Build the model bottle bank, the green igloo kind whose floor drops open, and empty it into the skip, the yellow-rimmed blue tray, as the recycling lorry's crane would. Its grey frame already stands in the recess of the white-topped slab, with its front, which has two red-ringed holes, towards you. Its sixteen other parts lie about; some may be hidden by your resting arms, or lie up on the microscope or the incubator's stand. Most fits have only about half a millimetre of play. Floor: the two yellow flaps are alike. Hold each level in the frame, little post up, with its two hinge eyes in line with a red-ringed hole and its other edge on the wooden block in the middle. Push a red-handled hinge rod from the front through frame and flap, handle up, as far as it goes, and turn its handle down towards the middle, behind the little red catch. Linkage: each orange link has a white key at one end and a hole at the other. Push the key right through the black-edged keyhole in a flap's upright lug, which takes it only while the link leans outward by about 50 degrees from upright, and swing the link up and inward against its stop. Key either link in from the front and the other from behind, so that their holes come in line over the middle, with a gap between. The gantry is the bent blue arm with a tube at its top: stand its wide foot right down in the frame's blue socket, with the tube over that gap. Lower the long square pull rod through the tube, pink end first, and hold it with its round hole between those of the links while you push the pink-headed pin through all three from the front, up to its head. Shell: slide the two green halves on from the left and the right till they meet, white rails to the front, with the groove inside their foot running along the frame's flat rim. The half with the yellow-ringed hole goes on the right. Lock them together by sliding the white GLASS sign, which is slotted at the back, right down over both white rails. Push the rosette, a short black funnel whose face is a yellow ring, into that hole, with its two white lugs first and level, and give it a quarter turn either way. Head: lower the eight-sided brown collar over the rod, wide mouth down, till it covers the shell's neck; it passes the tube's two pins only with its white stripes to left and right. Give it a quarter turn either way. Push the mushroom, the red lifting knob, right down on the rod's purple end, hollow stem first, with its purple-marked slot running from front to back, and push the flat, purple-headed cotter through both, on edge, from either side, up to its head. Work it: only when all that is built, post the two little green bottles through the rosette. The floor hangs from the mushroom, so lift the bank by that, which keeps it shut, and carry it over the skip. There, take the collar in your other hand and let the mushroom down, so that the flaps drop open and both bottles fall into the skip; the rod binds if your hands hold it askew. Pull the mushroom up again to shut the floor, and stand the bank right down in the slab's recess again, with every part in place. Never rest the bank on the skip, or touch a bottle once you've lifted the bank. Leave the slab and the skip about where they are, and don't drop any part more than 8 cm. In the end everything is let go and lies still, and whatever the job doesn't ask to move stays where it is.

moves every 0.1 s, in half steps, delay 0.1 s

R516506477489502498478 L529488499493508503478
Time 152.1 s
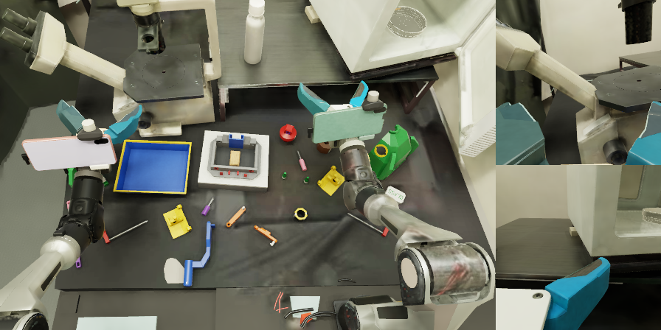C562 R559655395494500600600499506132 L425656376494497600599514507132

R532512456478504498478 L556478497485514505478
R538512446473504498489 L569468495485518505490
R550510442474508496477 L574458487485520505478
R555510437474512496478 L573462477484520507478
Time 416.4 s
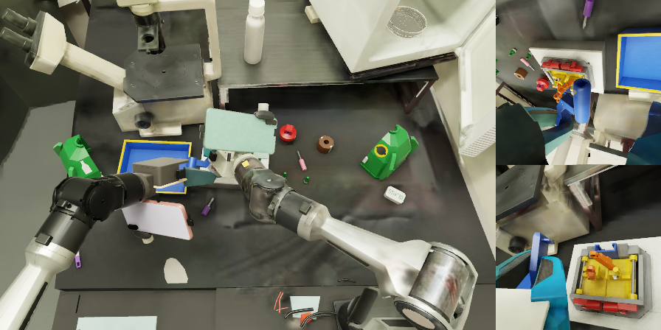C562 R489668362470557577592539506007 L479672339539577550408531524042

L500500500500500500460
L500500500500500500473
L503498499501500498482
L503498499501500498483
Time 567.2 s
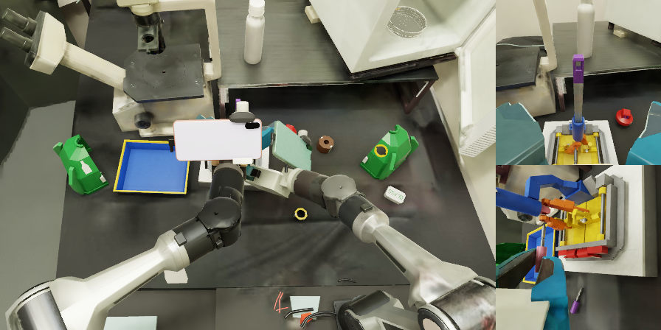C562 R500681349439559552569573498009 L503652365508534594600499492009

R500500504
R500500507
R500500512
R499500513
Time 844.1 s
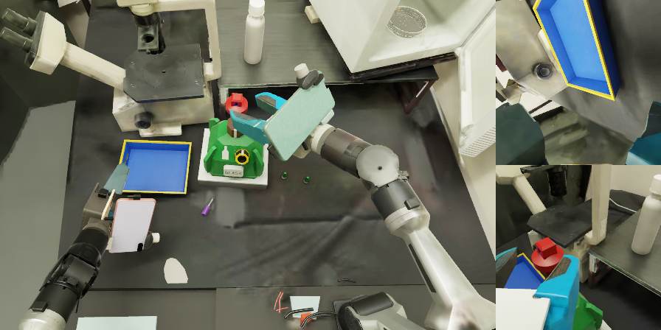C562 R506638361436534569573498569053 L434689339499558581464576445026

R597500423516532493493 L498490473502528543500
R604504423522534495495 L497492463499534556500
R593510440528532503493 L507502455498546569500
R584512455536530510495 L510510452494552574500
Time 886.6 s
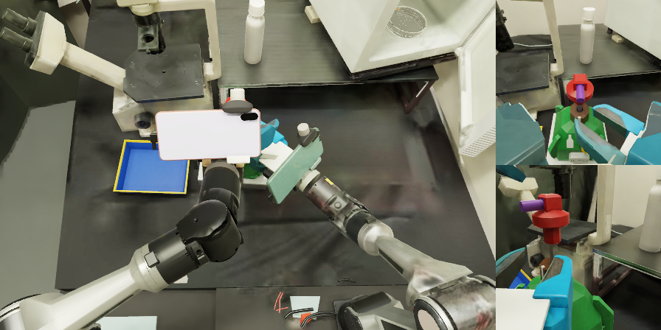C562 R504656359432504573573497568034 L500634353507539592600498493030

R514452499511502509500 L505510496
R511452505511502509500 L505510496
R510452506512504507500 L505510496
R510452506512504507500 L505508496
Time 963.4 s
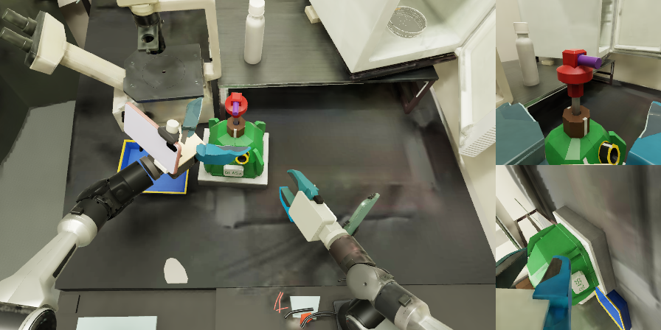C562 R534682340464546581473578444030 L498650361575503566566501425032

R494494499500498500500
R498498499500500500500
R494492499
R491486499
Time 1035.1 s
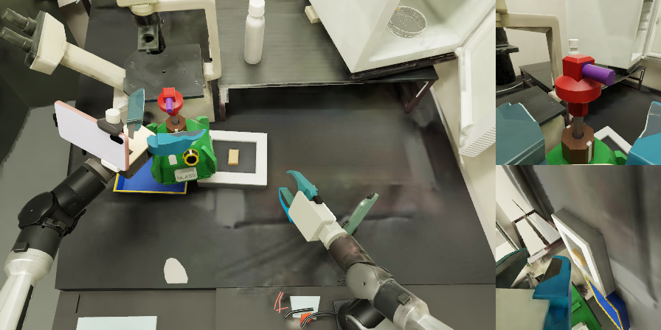C562 R533683340464547581474578443031 L471637360557506582582499442020

L486496489
L487494487503500499500
L485494486
L485494486501500498500
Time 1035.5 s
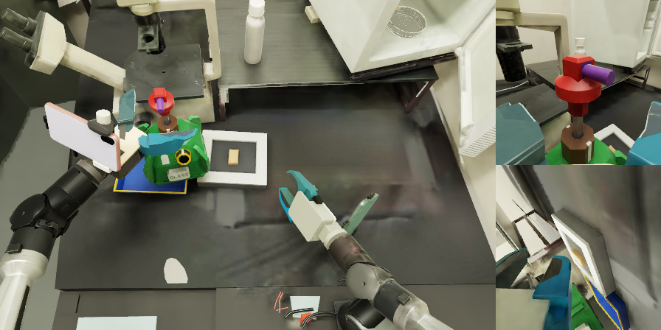C562 R533683340464547581474578443031 L467638360556506583583499444020

L484492488
L484490488503500499500
L484492488
L483492490502500501500
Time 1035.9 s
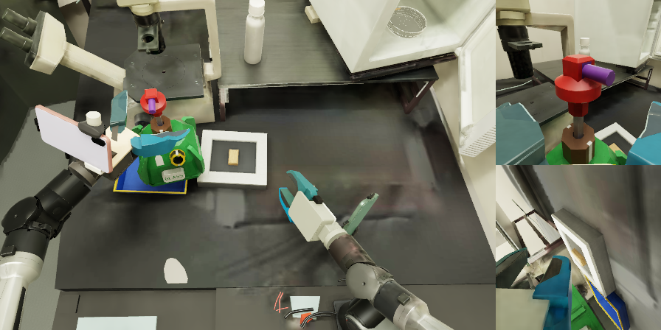C562 R533683340464547581474578443031 L463638359554505584584499446020

L484494488502500501500
L486494489
L487492490503500499500
L488490488
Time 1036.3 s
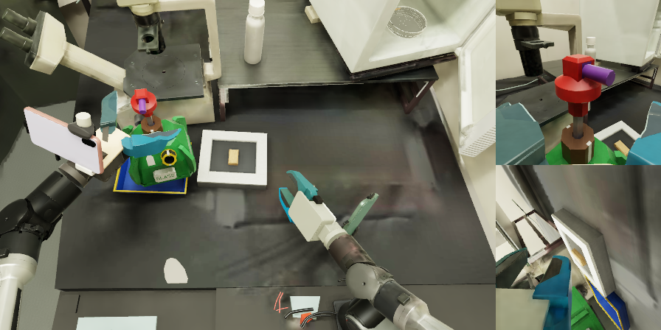C562 R533683340464547581474578443031 L458638359553506585585500447020

L492492490
L493492489501500498500
L492494490
L492494490
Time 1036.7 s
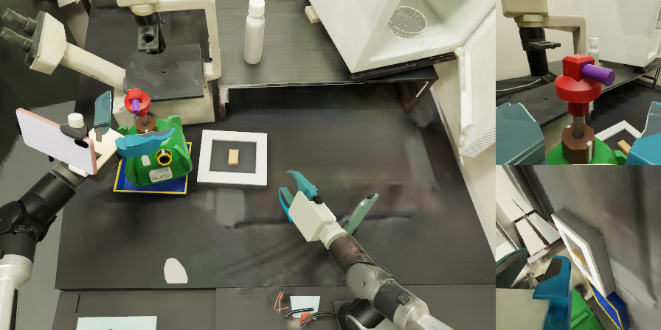C562 R533683340464547581474578443031 L455638359552505586586500448020

L496494491
L502494492
L507494493
L509494494
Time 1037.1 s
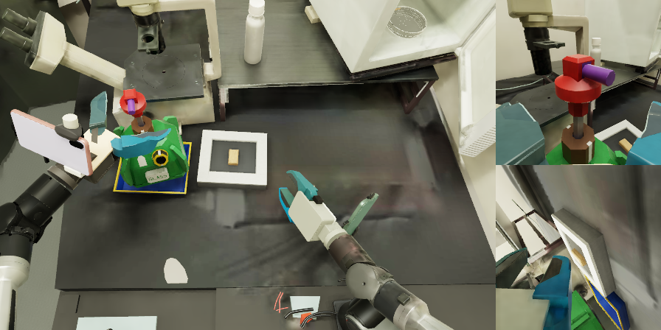C562 R533683340464547581474578443031 L454638359551505586586500449020

L507494493
L507494493
L509494494
L507494493
L506494494
L506494494
L506494494
L506494494
L506494494
L506494494
L505496496
L502496497
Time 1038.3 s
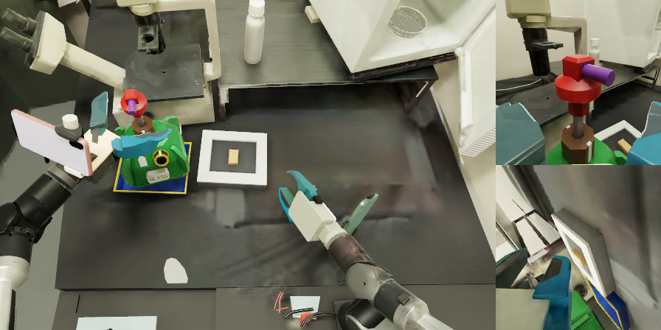C562 R533683340464547581474578443031 L454637358552505585586500448020

hold
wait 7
R496490502497506512505
R493480507494510525505
R487464510489518545508
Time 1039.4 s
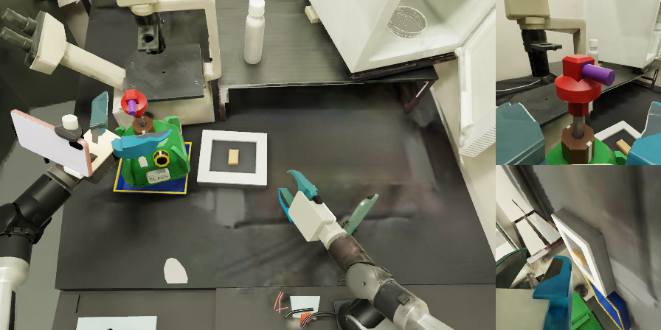C562 R533683340464547581471576443034 L454637358552505585585500448020

R482452515485522559506
R477444514480526575508
R477438514476528584505
R474438512473526589507
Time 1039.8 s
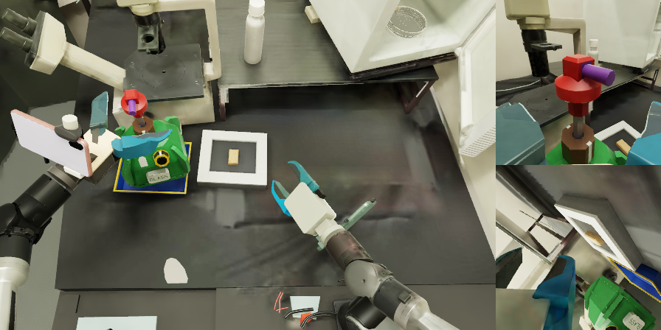C562 R530676342459542581441556442043 L454637358552505585585500448020

R475438510473524589506
R472438507472522588508
R472442504469520589506
R472444504467518588500
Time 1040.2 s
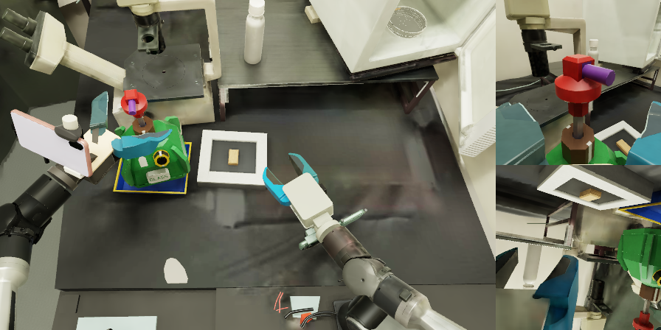C562 R525667344453534582415509447053 L454637358552505585585500448020

R475444503466518590500
R471446501464514588500
R469450500464512586500
R467452501461510586500
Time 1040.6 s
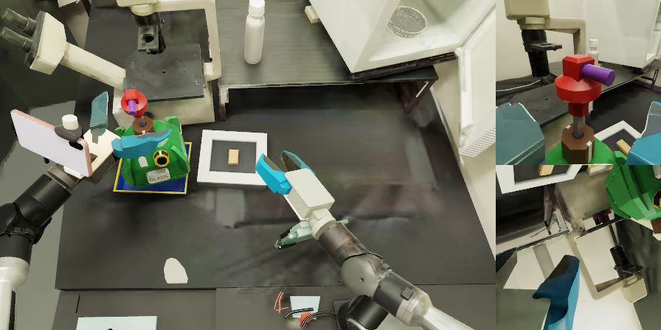C562 R520659344447525581419456461054 L454637358552505585585500448020

R464458501459508585500
R460462504456506583500
R457464504456506583500
R454464507455504580500
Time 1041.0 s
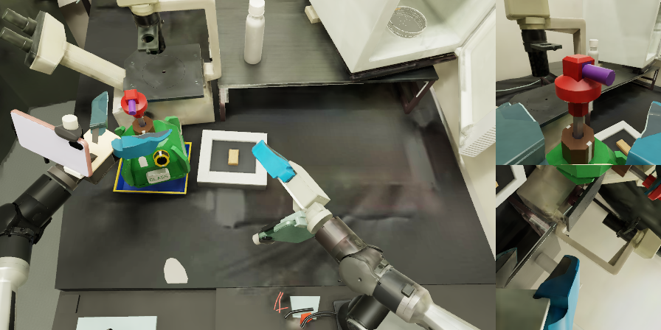C562 R515651344442517580450415481054 L454637358552505585585500448020

R451466507455502580500
R445464509454500582500
R440464510452498581500
R432468512451494580500
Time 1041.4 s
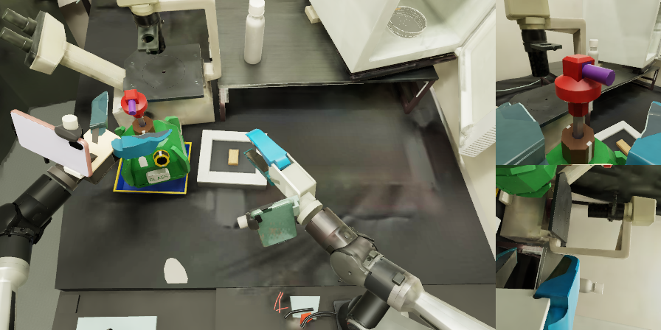C562 R507647346438510578494401509054 L454637358552505585585500448020

R424470512451492580500
R415476511447488578500
R412480514447486575500
R404490511443480573500
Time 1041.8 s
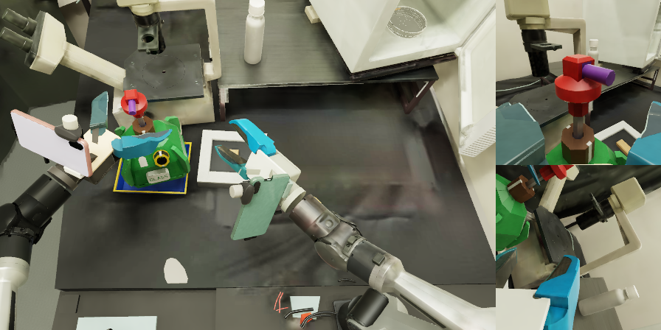C562 R494643348432505574536415539054 L454637358552505585585500448020

R401498512443478570500
R399512508439474566500
R395522506435470563500
R406532501439470554500
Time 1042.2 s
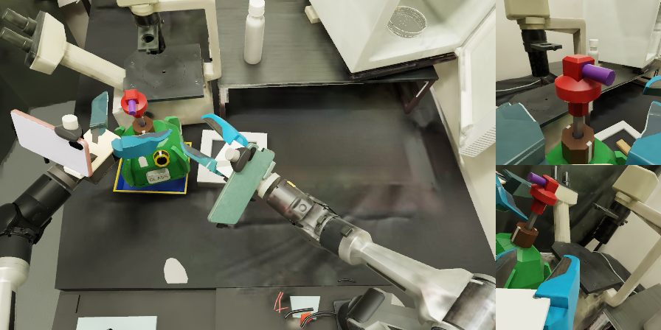C562 R478645350424501565557453568054 L454637358552505585585500448020

R416538495443470547500
R440532494456476534500
R456524494465482526500
R479510496482490515500
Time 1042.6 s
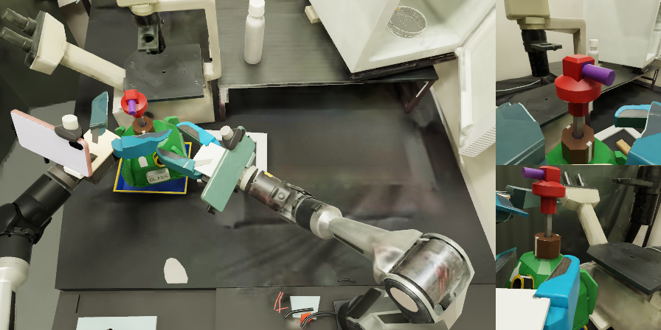C562 R465652349415501553552491585054 L454637358552505585585500448020

R491500499492494509500
R499494502
R500494504
R501496506
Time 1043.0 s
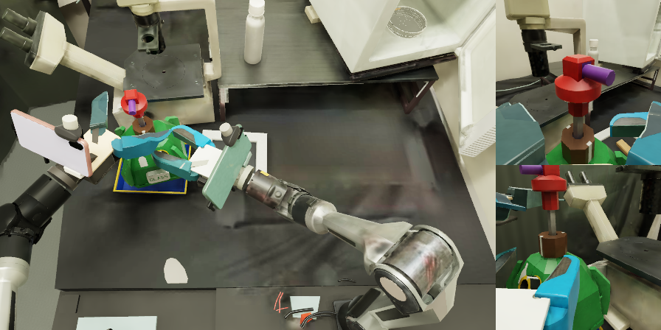C562 R463653348413500550550499587054 L454637358552505585585500448020

R501496506
R502496504
R502496504
R502498504
R502496504
R502496504
R502498504
R502498504
R502496504
R487496513
R475496522
R463496526
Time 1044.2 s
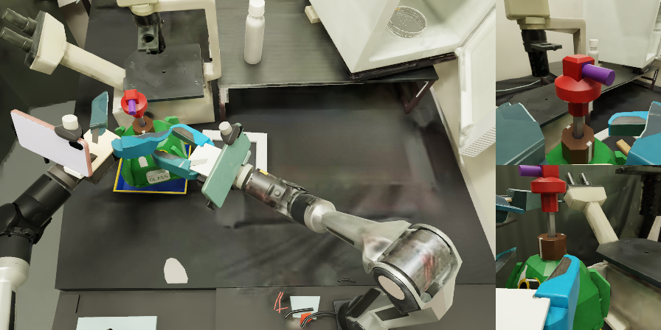C562 R462652349413499549549499587054 L454637358552505585585500448020

R463500526
R471504520
R480506518
R482506517
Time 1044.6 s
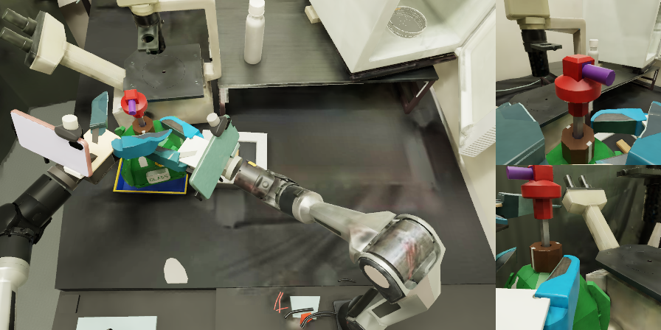C562 R456651353413499549549499587054 L454637358552505585585500448020

R483504516
R483504513
R485504512
R485504512
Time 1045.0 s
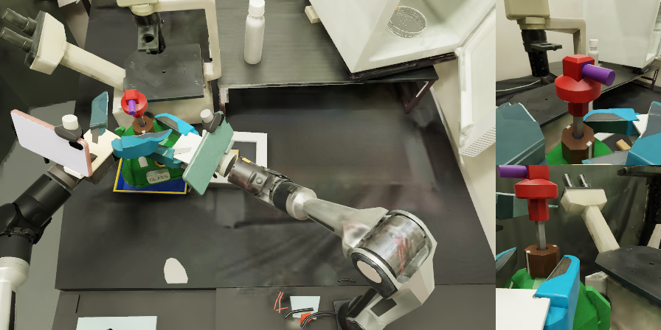C562 R453651355413499549549499587054 L454637358552505585585500448020

R487504513
R488504512
R492504509
R496506507
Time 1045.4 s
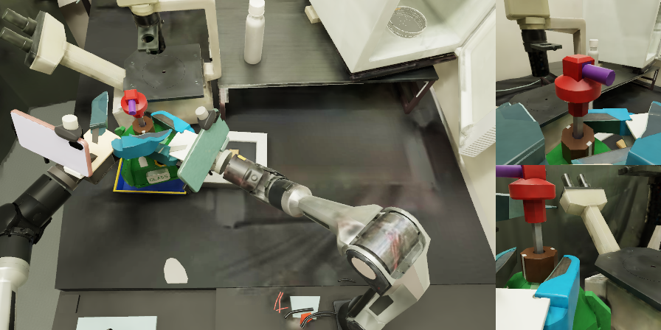C562 R451651356413499549549499587054 L454637358552505585585500448020

R498506503
R500504504
R500504504
R500504504
R501504503
R501504503
R501504503
R500504504
R501504503
R501504503
R499504502
R499504502
R501504503
R501504503
R501504503
hold
R499504502
R501504503
hold
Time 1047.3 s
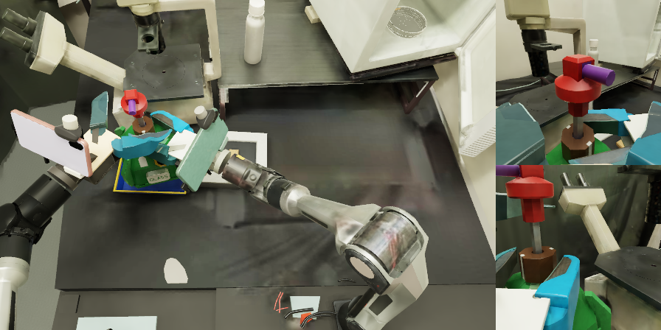C562 R451652356413499550550500587054 L454637358552505585585500448020

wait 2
R500504500
R498504499
R498502499500500500493
R498502499500500500493
R500502500500500500486
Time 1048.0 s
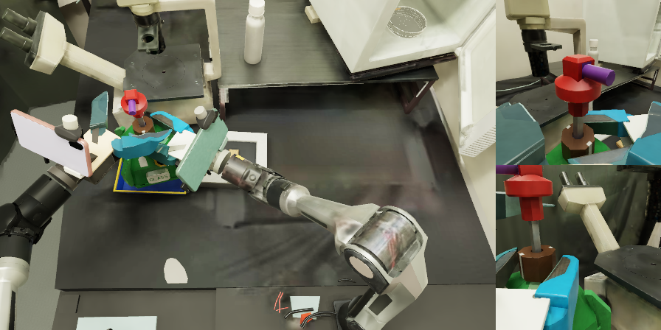C562 R451652356413499550550500587050 L454637358552505585585500448020

R498502499500500500486
R498500499500500500486
R500500500500500500486
R500500500501500498493
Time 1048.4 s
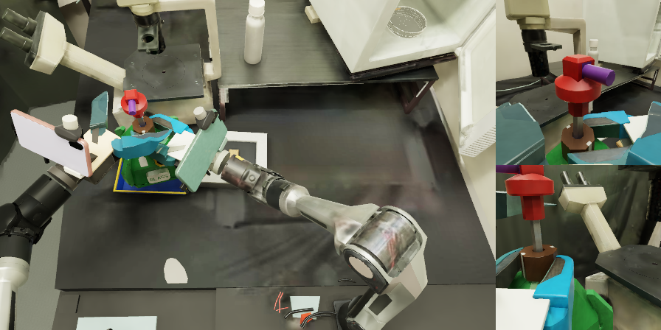C562 R450652356413499550550500587038 L454637358552505585585500448020

R500500500501500498493
R500500500500500500493
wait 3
R500498500 L499504502
R500496500 L499506502499498502500
R500494500 L496510502
R498492499502500501490 L495512504497498501500
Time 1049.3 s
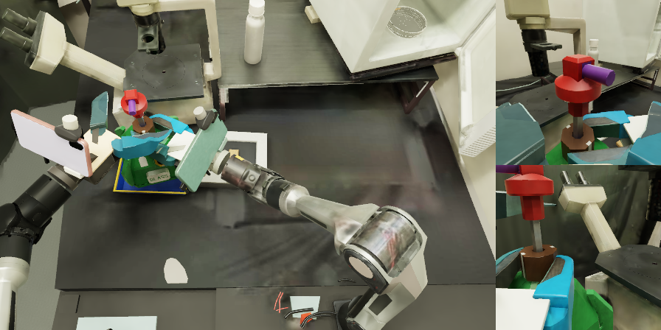C562 R450653356413500550550500587038 L454637358552505585585500448020

R499490497 L495512504
R499486497 L494514506496498500500
R500484500502500504490 L494516506
R500482500 L491518506494496501500
R500480500 L491520506494496501500
R498480499504498505490 L490524508493496500500
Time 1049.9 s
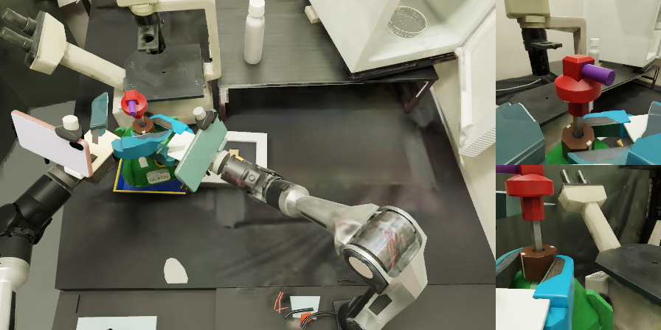C562 R450653356413500550550500587038 L454638358552505585585500448020

R500480500504498505490 L491522506494498501500
R499478497504498505490 L491520506494498501500
R499478497504498505490 L491520506494498501500
R499478497504498505490 L494518506
R499478497504498505490 L494518506
R499478497504498505490 L496518507
R499478497504498505490 L496518507
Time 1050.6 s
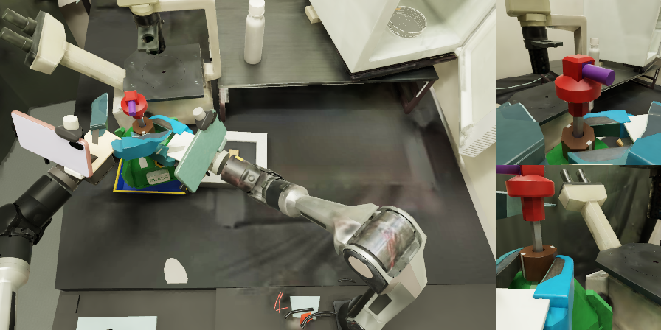C562 R450653356413500550550500587038 L454638358552506585586499448020

R499476497504498505490 L494518506
R499478497504500505490 L493518507
R500478500504500505490 L493518507
R500478500504500505490 L494518506
R500478500501500506490 L493518507
R500478500501500506490 L493518507
R500478500503500507490 L493518507
R500478500504500505490 L493518507
R501478498504500505490 L493518507
R500478500504500505490 L491518506
R500478500503500507490 L494516506
R501478498503500507490 L495514504
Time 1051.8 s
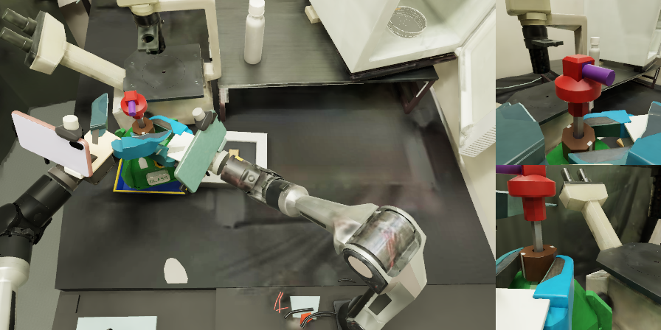C562 R450654356413501549549500587038 L454638358552506585586499448020

R501476498503500507490 L495512504
R501474498503500507490 L495512504
R501474498503500507490 L495512504
R499474497503500507490 L495512504
R499474497503500507490 L495512504
R501474498503500507490 L495512504
R501476498503500507490 L498512503
R499474497503500507490 L498510503
R501474498503500507490 L498508503
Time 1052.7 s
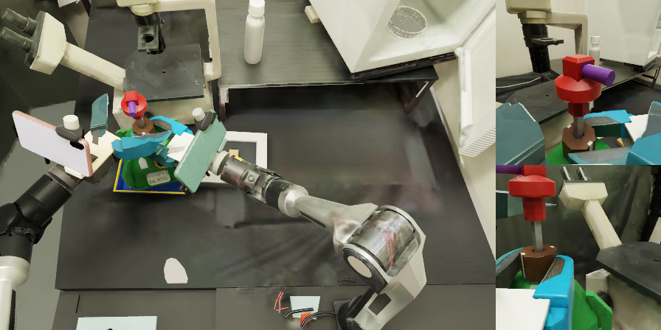C562 R450654356413501549549500587038 L454639358552506585586499448020

R499472497503500507490 L496508502
R499472497503500507490 L496508502
R501472498503500507490 L496508502
R499472497503500507490 L496508502
R499472497503500507490 L496508502
R499472497504500505490 L496508502
R499472497504500505490 L496506502
R501472498505500508490 L496506502
R501470498505498508490 L496504502
R499468497505498508490 L496504502
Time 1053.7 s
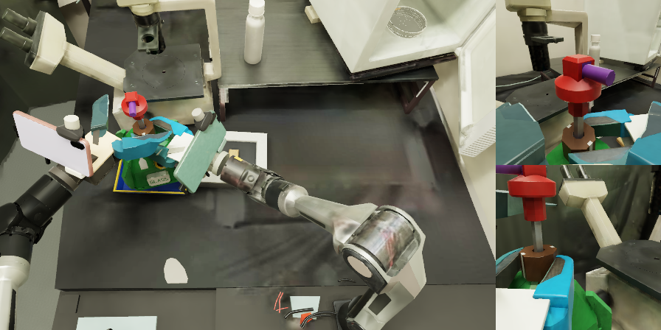C562 R450655356413502550550500587038 L454640358552507585586498448020

R501468498505500508490 L496504502
R501468498505500508490 L496502502
R501468498505500508490 L496502502
R501468498505500508490 L496502502
R501468498505500508490
R501468498505500508490 L497502501
R501468498505500508490
R501468498505500508490
R501468498505500508490
R499470497505498508490
R499472497503498507490
R501474498503500507490
R501474498503500507490
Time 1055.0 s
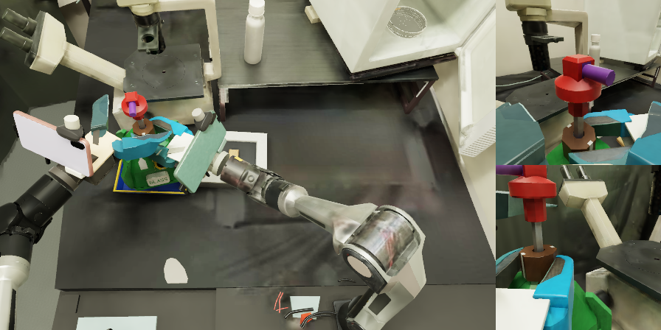C562 R450655356413501550550500587038 L454640358552507585586498448019

R501474498504498505490
R499474497504498505490
R499474497504498505490
R501474498504498505490
R501474498504500505490
R501474498504500505490
R499476497504498505490
R499474497504498505490
R501474498504498505490
R501474498504498505490
R501474498504498505490
R501474498504500505490
R501474498504500505490
R499474497504498505490 L503502499503500499500
R499474497504498505490 L504502498
